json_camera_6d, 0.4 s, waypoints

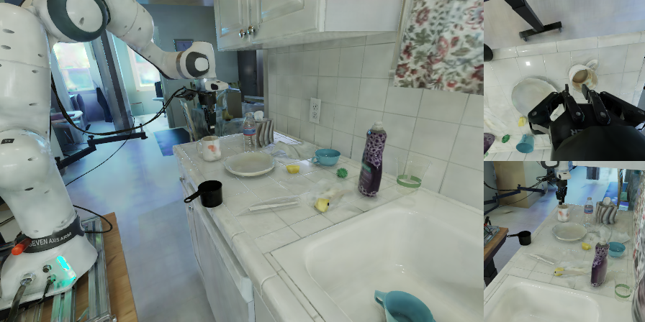R -134 -136 1040, 6 92 38, -33 -34 88, 37. Camera 630, -6 -92 -39
{"arm": {"position": [-0.134, -0.136, 1.040], "rotation": [-0.943, 0.176, -0.283, -0.329, -0.343, 0.880], "gripper": 0.037}}

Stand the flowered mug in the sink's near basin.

{"arm": {"position": [-0.132, -0.083, 1.059], "rotation": [-0.943, 0.175, -0.284, -0.329, -0.342, 0.880], "gripper": 0.038}}
